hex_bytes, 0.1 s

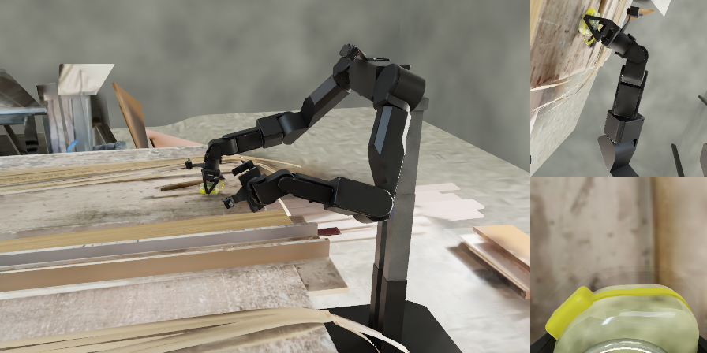R -231 775 1985, -21 98 -4, -17 1 99, 63. L -64 580 1517, -39 24 89, -42 -91 6, 98. Base. Camera 803, 0 34 94, 100 0 0

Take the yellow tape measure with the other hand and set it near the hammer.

800800800800800800B8F800800800800800800000800800800
